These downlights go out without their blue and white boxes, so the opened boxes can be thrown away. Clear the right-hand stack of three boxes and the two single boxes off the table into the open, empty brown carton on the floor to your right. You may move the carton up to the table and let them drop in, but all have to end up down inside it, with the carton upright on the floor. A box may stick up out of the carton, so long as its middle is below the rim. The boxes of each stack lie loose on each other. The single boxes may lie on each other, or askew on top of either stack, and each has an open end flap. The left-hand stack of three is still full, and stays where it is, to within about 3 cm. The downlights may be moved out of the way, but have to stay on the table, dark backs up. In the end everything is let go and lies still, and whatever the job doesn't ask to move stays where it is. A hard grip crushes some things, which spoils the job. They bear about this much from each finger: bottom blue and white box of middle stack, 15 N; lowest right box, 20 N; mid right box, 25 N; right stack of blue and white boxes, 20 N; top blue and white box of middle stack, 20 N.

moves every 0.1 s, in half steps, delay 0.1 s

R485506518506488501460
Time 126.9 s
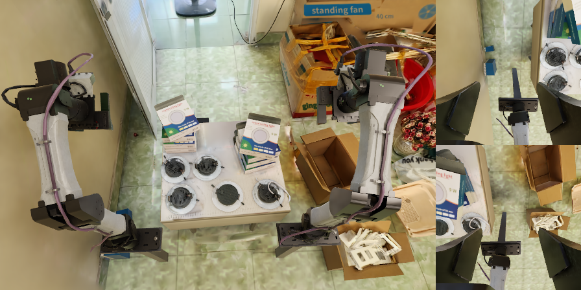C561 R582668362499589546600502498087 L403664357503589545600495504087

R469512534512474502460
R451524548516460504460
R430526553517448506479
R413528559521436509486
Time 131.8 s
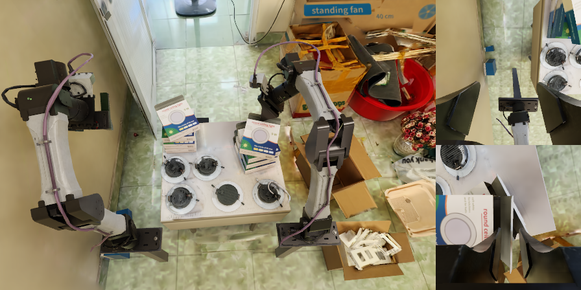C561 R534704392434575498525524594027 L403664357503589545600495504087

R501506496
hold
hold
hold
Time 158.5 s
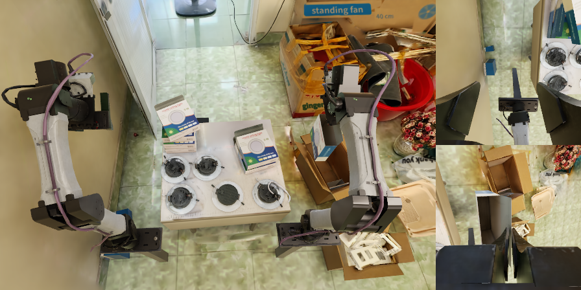C561 R593679372534579552594467490004 L403664357503589545600495504087

R624570535515598496500
R630584538515598496500
R630600538515590494500
R628612537515582492500
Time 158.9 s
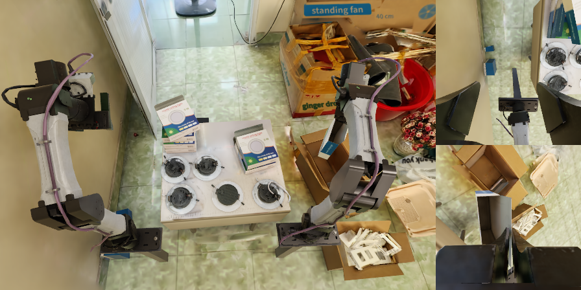C561 R612696378551580530579470446004 L403664357503589545600495504087

R623618533515572490500
R618626526512566489500
R614634521510564489500
R613638517507562491500
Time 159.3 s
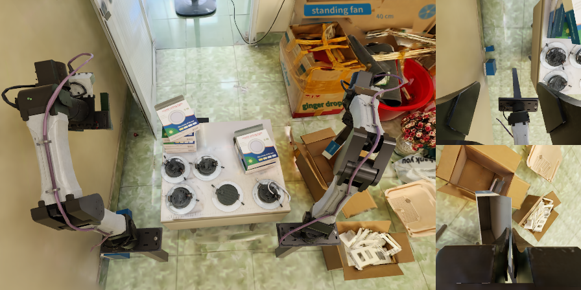C561 R629719383556581514559472424004 L403664357503589545600495504087

R610636519508560489500
R612626525508558487500
R607622533510552483500
R601626532508546483500
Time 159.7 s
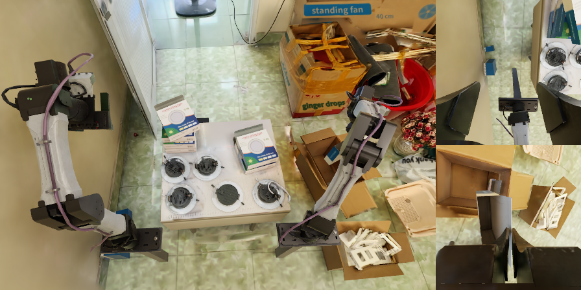C561 R641743385555583500541473413004 L403664357503589545600495504087

R571636524500530486500
R548644519494518487500
R531644512489510490500
R527640512487508490500
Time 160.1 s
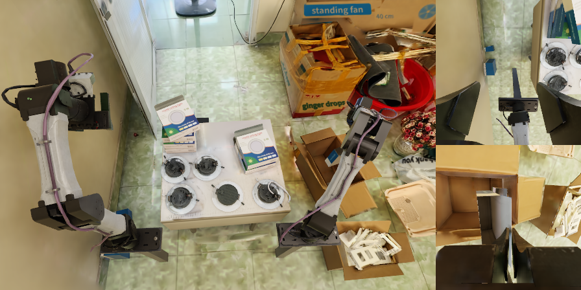C561 R649768390554584494530473409004 L403664357503589545600495504087

R527632512491508489500
R523624507494508487500
R521616497494508485500
R519612491496506485500
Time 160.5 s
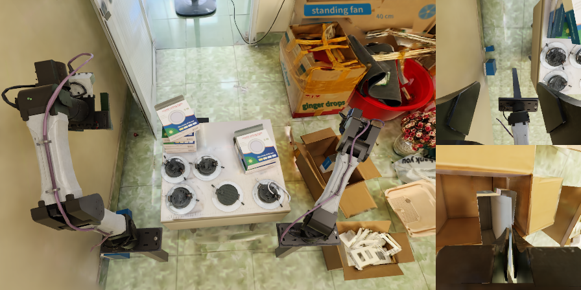C561 R651791393553584491531471409004 L403664357503589545600495504087

R521604479496506485500
R522598471496506485500
R527588463494506485500
R527580461494506487500
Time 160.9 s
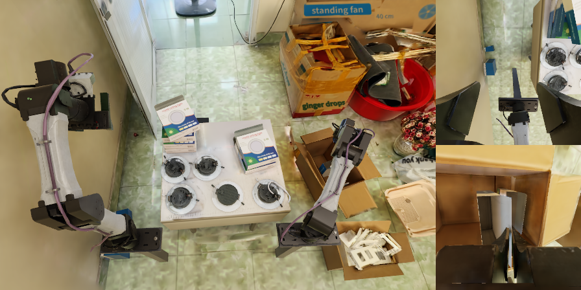C561 R650809392553584492530472409004 L403664357503589545600495504087

R530570458492506487500
R530564456491504489500
R526558457491504489500
R522552459491504489500
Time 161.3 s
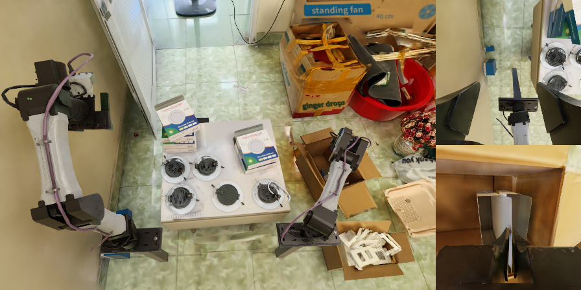C561 R652821388554584491529472409004 L403664357503589545600495504087

R517546462491504491500
R517540464489504490500
R516526470489504490523
R514514474489504490523
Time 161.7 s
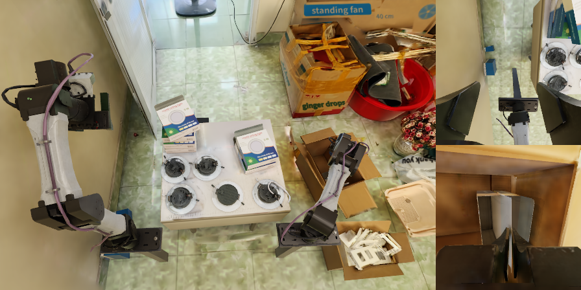C561 R653828385554584491529472409008 L403664357503589545600495504087

R512506473489504490515
R512504471489504490500
R510504471489504492500
R510504471489504492500
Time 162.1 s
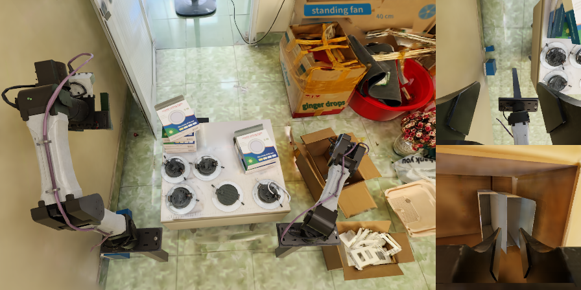C561 R653829385555583492529472409027 L403664357503589545600495504087

R508504471489504492500
R507504475491504493500
R504504482493502495500
R501502490
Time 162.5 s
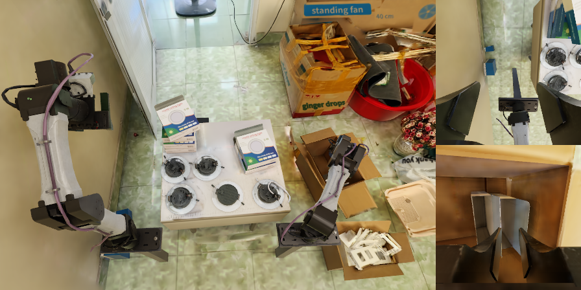C561 R654829383557581488527468409027 L403664357503589545600495504087

R501500496
hold
R499496504
R499498504
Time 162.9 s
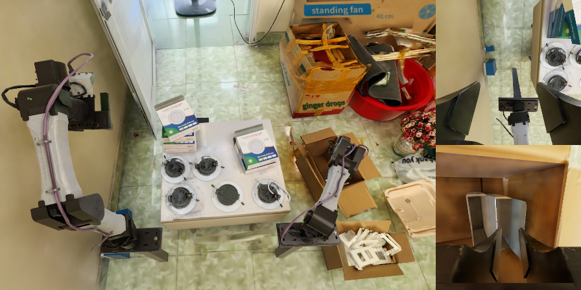C561 R655830381558580486526466410027 L403664357503589545600495504087

R499498504
R499498504
R499498504
R499498504
R499498504
R499498504
R501476506
R501452510
R502416518504496499500
R511374542511492495500
R509328570519474492500
R502304589527460492500
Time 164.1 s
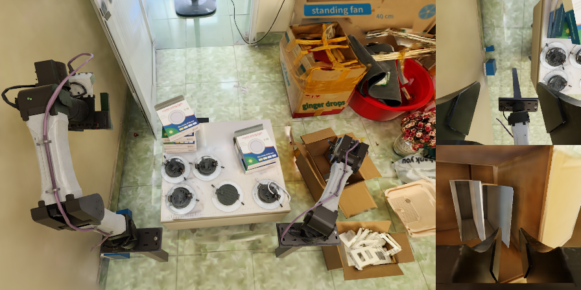C561 R652820377556581483530462412027 L403664357503589545600495504087

R466300584529438496500
R438310583528424500500
R410326567524412503500
R399336561521406507500
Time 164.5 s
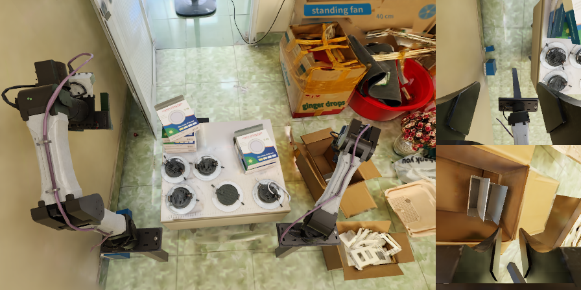C561 R645795380557582502551466421027 L403664357503589545600495504087

R394344552521404511500
R391348548520404513500
R387354541520404515500
R380362534518402519500
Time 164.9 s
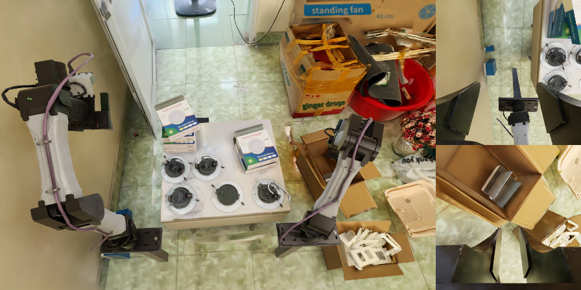C561 R628770382544585531584474453027 L403664357503589545600495504087

R373370525515402520500
R365378510509402523500
R357388499505402525500
R354394492502402527500
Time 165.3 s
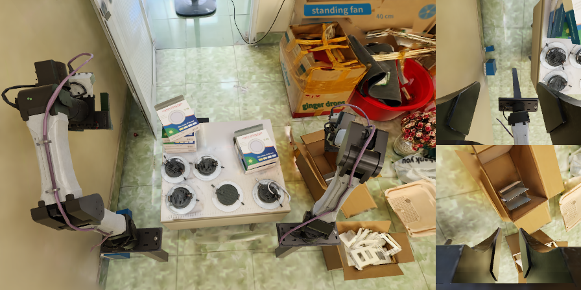C561 R615752385524584549597480486027 L403664357503589545600495504087

R349402486500402526500
R347406481499402526500
R346404487500402526500
R349396496502402527500
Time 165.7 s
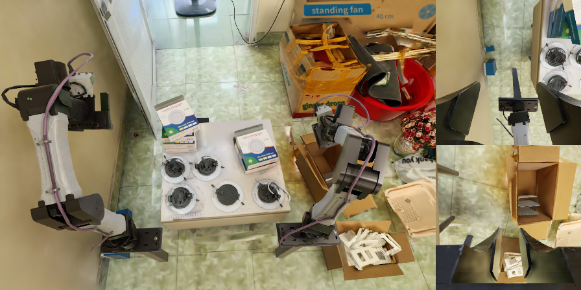C561 R598738384495586551595488530027 L403664357503589545600495504087

R347398494502404527500
R346404487500404528500
R343414479498406528500
R342422475496406528500
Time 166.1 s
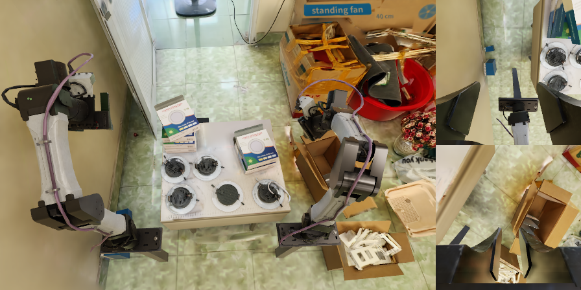C561 R580725388468585543573493568027 L403664357503589545600495504087

R341440470490406527500
R341456466482408526500
R342470462479410523500
R342472460477412523500
